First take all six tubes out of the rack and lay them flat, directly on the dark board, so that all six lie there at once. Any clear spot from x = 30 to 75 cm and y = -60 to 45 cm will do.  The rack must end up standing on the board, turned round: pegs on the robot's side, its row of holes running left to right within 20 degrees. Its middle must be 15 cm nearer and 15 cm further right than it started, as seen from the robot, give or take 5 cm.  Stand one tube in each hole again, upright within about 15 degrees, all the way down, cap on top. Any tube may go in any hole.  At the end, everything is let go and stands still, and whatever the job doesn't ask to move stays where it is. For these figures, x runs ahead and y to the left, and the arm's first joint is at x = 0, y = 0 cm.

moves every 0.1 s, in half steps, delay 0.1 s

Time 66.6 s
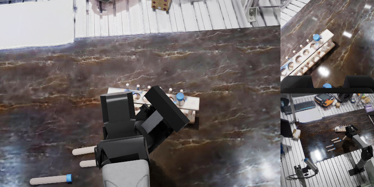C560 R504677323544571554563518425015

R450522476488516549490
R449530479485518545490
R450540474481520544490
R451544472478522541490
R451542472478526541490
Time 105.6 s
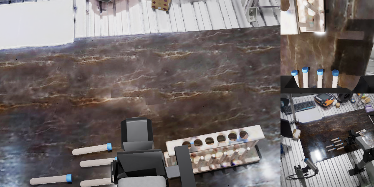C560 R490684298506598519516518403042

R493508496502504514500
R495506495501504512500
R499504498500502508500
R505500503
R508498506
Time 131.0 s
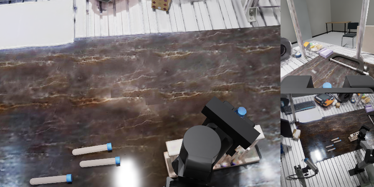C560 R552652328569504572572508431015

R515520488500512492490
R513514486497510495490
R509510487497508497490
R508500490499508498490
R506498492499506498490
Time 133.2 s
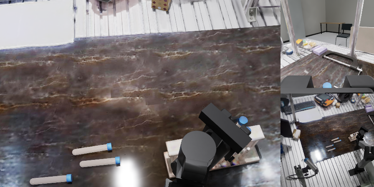C560 R556661327574503567567503426015

R499562498
R500548500
R500530500
R500524500
R501522502
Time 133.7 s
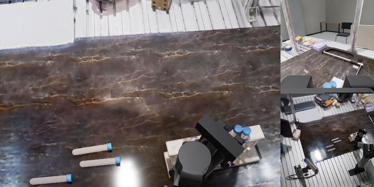C560 R556671326574504567567502426015

R501524502
R501524502
R500524500
R499522502
R499518502
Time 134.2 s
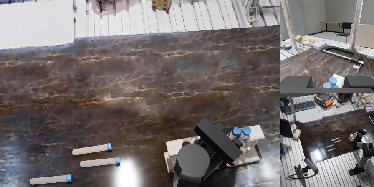C560 R556674326574504567567502426015

R499512502
R500506500
R500504500
R500504500
R501504502
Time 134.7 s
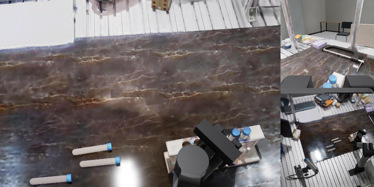C560 R556676326574504567567502426015

R501504502
hold
hold
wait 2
R498498501500500500518
R498498501500500500518
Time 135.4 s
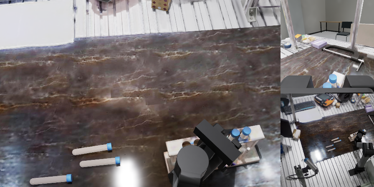C560 R556676326574504567567502426015

R500498500502500499517
hold
hold
hold
hold
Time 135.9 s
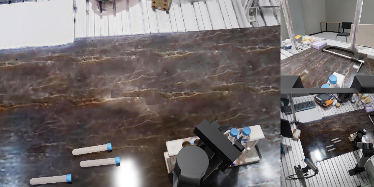C560 R556676327574503567567503426033

R487488489499498502500
R476474480497496505500
R462458475500494508500
R454428481511492510500
R445426490514490521500
R442442493508486531500
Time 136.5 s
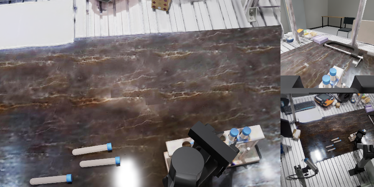C560 R550675322572512569569499428033

R436452501509484541500
R427444515514482546500
R419428530519484549509
R414420535522486552509
R412420534519490555500
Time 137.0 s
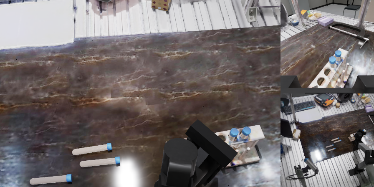C560 R538677317561538569572507431040

R411424532517492556500
R411426532513496557500
R411430530511498557500
R415436529509504558500
R417450529505506559500
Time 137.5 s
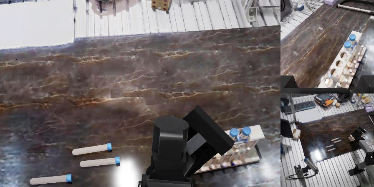C560 R523672318545561566568525431042

R418468526498510556500
R419478524492512556500
R417484522490514555500
R416484525491516552500
R413492523489520551500
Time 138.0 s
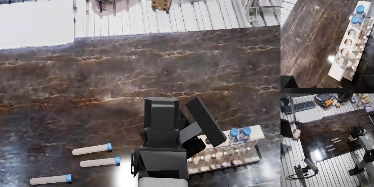C560 R510672318528580553553533422042

R411500522486522549500
R416510520484526548500
R422516519481528544500
R432518518480530541500
R439514518485528535500
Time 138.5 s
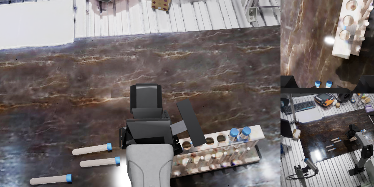C560 R497679318513593534534528410042

R447506518487524530500
R461492517496518522500
R465488518496516518500
R469488515496514516500
R469492517496512516500
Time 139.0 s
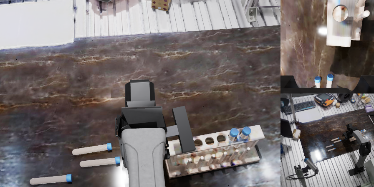C560 R491685318505598521520520404042

R471494514495512514500
R473494514495512514500
R473492514497510513500
R473492514497510513500
R476488513499508511500
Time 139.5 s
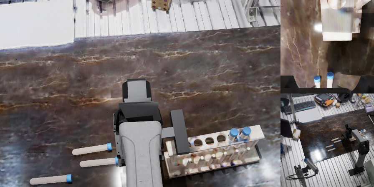C560 R488688318502599515513515402042

R479484514500506508500
R483480513504504507500
R485478514504504507500
R487478512504504507500
R487480512505504505500
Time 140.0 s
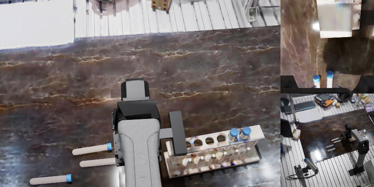C560 R486688319500599513511513401042

R489484511503502505500
R491488506
R497492505
R500500500
R501502498
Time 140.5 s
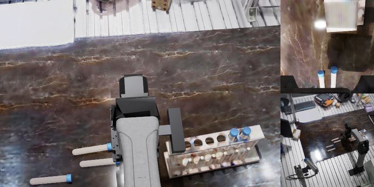C560 R485686320498599515510515402042

R501502498
hold
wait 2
R501528496493500498500
R502548493487500497500
R502554493485500498500
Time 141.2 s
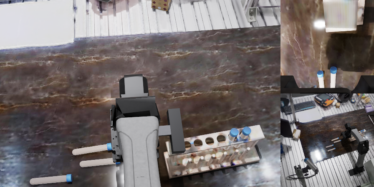C560 R485687320498599513510514401042

R502550491487500497500
R502536493491500498500
R502530493493500498500
R502530493493500498500
R502526493493500498500
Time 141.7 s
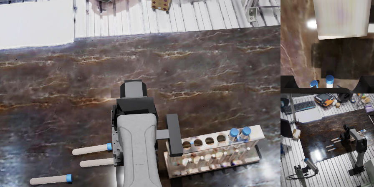C560 R485695319498600505510506401042

R502524493493500498500
R502522493
R503522495495500497500
R502524493493500498500
R502522493
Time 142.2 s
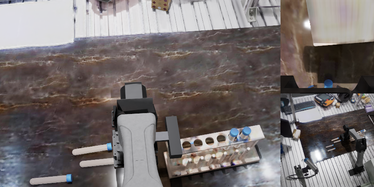C560 R485699318498600502510502400042

R501514498
R502506499
hold
hold
hold
hold
R501504498
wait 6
R501502498500500500460
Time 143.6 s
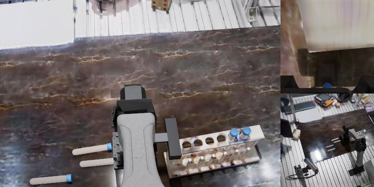C560 R485701318498600500510500400042

R501502498500500500460
R501502498500500500473
R501502498500500500485
R501502498500500500485
R501502498500500500485
R501476502506500500490
R502452508513500501490
R508430508524492496490
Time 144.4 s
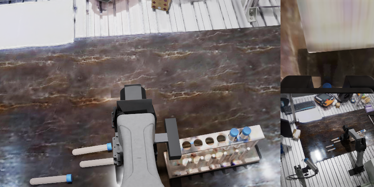C560 R485701317499600500510500400015

R515406510533484491490
R529388515541476485490
R538384517547470481490
R549392512545468475490
R555402504540468473490
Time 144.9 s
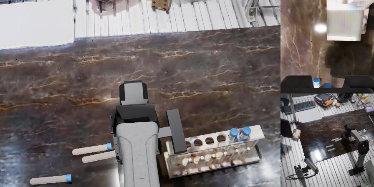C560 R488689319504598519520518404015

R563404502537470467490
R569402502536472465490
R571400504538474463490
R571398502537476461490
R570404498534478458490
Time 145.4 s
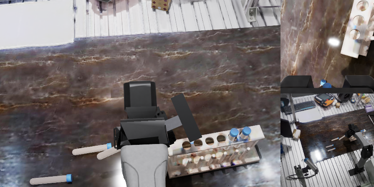C560 R496675321515589544541535416015

R572408497532480456490
R571414495531484454490
R573420493529486453490
R572424491526490452490
R574428491526492450490
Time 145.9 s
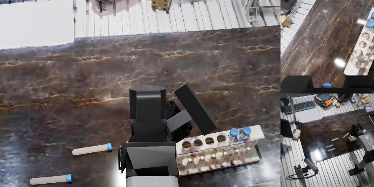C560 R507662323529571565559540430015

R580432489523496448490
R588434487520498449490
R598440486518502450490
R602446485517504448490
R601460483515508446490
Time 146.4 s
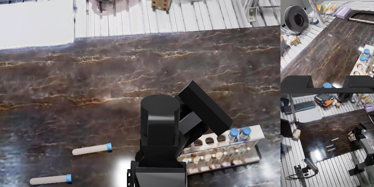C560 R521653326545547576571533438015

R599470482513510447490
R596480480509512448490
R589484478504514453490
R569482479500512463490
R558488485499512467490
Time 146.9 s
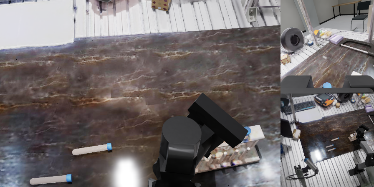C560 R537651326560521578575520437015

R553494488500514469490
R551504490499514471490
R541514489492512479490
R532518489491512484490
R525512491496510486490
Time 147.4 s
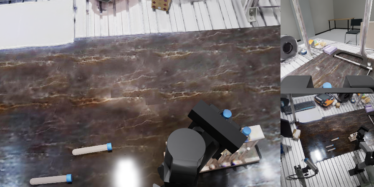C560 R544650326566508575574512434015

R523512492496510486490
R518516491496510486490
R517516493496510486490
R513514494495508489490
R511510495494506491490
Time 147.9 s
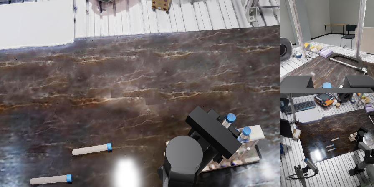C560 R547654325571501571570507429015

R509500495497504495490
R508494498
R506494498
R506494498
R504494501
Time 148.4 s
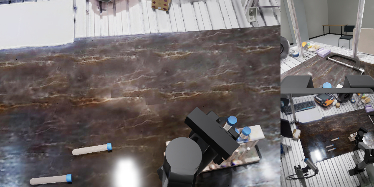C560 R548655324572501569569505428015

R502494501
R501496502
R501494502
R501496502
R501496502
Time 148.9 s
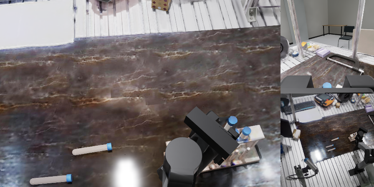C560 R548655324572501569569504428015

R501496502
R501496502
R501496502
R499496502
R499508504498500501490
R502520508494500500490
R502528508492500500490
R502526508494500500490
R502518506496500501490
R502518506496500501490
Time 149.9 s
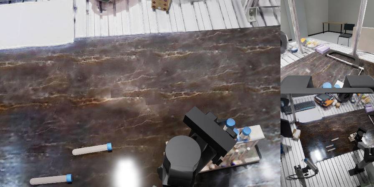C560 R548660325572504569569501428015

R501528502500500500490
R500538500504500499490
R498552494
R497566490494500502490
R497564490492500502490
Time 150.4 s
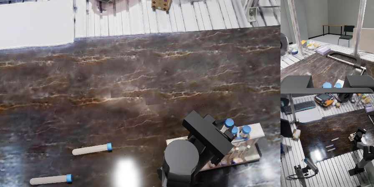C560 R549664327572501569569503428015

R498548492494500502490
R497538490
R497534490
R499536490
R499538490494500502490
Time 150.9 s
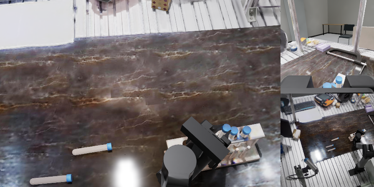C560 R549670327572501569569503428015

R499538490494500502490
R497536490
R497528490
R497524490494500502490
R497518490
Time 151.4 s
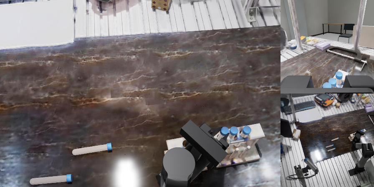C560 R549674327572502569569502428015

R499516490
R499516490
R499516490
R498514492
R499508496
R499504498
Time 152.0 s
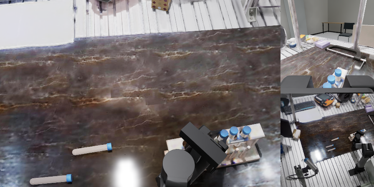C560 R549675326572503569569501428015

hold
hold
R500502500500500500518
R500502500500500500518
R500502500500500500517
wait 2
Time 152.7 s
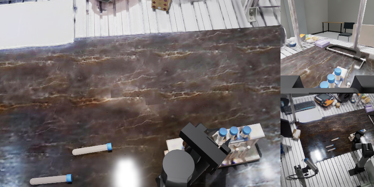C560 R549676325572503569569501427033

hold
hold
R487484489501498502500
R476468480499496504500
R465454476500494508500
R454428483509492510500
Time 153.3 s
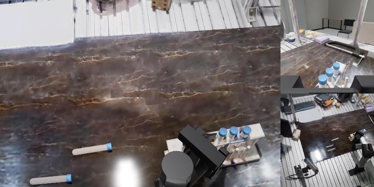C560 R547679323572509569569498428033

R447430496511488520500
R444448500506486529500
R439456510506482538500
R431442529512480544500
R423424543517480549509
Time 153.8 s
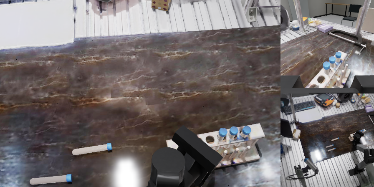C560 R539678317567525570572499431033

R415420547518482551509
R413428546514486554500
R412434542511488555500
R413440540509494556500
R411448540505496557500
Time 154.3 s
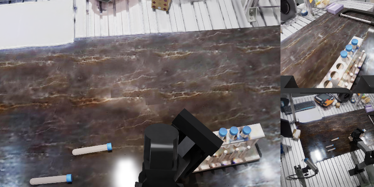C560 R524675320550551570574517435042

R411466540499500558500
R413482538495502557500
R414488533492506556500
R415488531490508555500
R416488533489512553500
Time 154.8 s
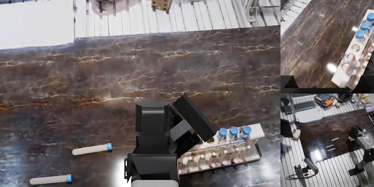C560 R511676322533573560563530428042

R418490532487514551500
R417496530484516550500
R417498530482518548500
R418500528481522544500
R418502528480524543500
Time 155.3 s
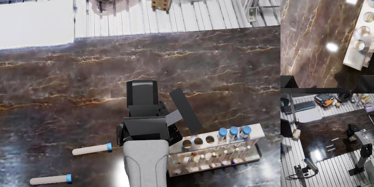C560 R498681324518589541546529416042

R422500527481526538500
R430498525484524533500
R438494523487522530500
R456486520494516522500
R461484519494512518500
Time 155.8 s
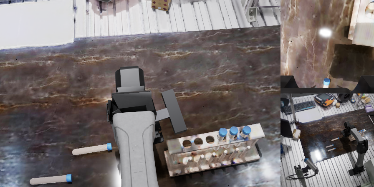C560 R488686326508597524529521407042

R465484516496510516500
R463486516496510516500
R464488512495510514500
R466488513495508514500
R466488513495508514500
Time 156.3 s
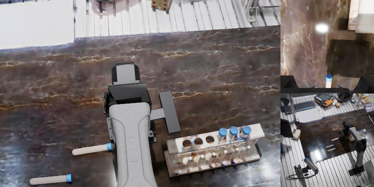C560 R484687327503599516520515403042

R468486513495508514500
R474484511499506511500
R478482510501502510500
R482480509502500508500
R482480509504500507500
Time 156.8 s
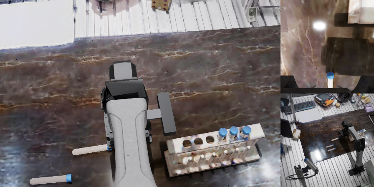C560 R481689328501599513516512402042

R484480509504500507500
R485482506502500506500
R487482506503500505500
R491488505
R496496501
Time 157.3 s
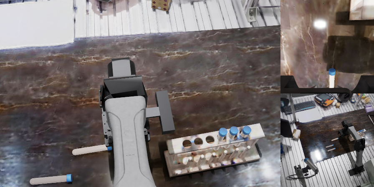C560 R480687329498599513515513402042

R499496502
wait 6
R502522499494500500500
R501542498489498499500
R501552496487498497500
R501558489485498498500
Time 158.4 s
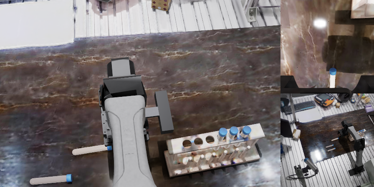C560 R479688329498599512515512402042

R501552489485500498500
R501544489487500499500
R502540491489500499500
R502532491491498498500
R502530491491498498500
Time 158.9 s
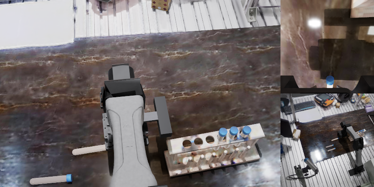C560 R479695328498600505515506401042

R502532491491498498500
R501534489489500499500
R501534489489500499500
R502528491491500498500
R502520493494498500500
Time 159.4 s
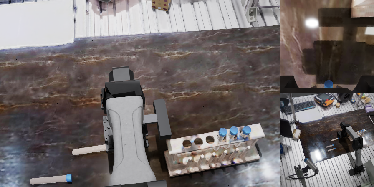C560 R479699327499600502515502401042

R502514493
R502512493
R500512494
R502512493
R500512494
R501510496
R501506496
hold
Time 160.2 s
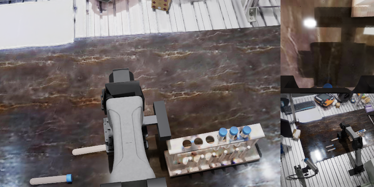C560 R479701327499600500515501401042

hold
hold
R502498499500500500460
R500498500500500500460
R500500500500500500473
